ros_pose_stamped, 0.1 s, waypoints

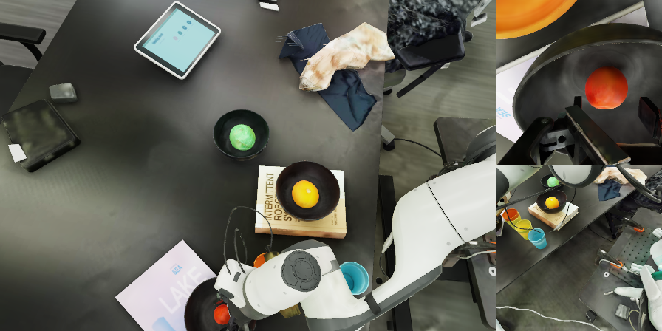R 814 344 62, 44 19 -88, -39 92 0, 60. Camera 749 396 976, 3 -44 -90, -100 -7 0
pose: {position: {x: 0.8144, y: 0.3437, z: 0.0616}, orientation: {x: -0.190, y: 0.950, z: 0.050, w: 0.241}}
gripper: {position: 0.0596}

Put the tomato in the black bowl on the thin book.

pose: {position: {x: 0.7656, y: 0.3296, z: 0.1435}, orientation: {x: -0.193, y: 0.951, z: 0.048, w: 0.236}}
gripper: {position: 0.0620}
